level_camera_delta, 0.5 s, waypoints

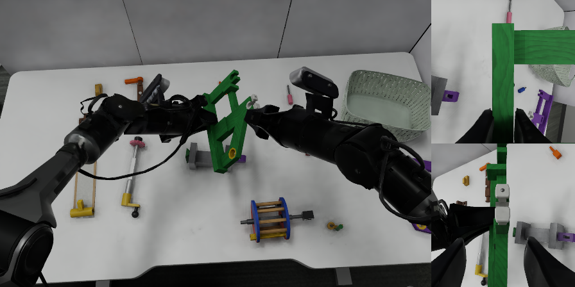R 71 559 314, -53 62 58, 79 61 6, 42. L -28 663 370, 72 62 32, 60 -78 18, 14. Camera 861, -2 90 43, 100 2 0

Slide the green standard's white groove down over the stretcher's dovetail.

R500500500500500501499 L502490500502501498486
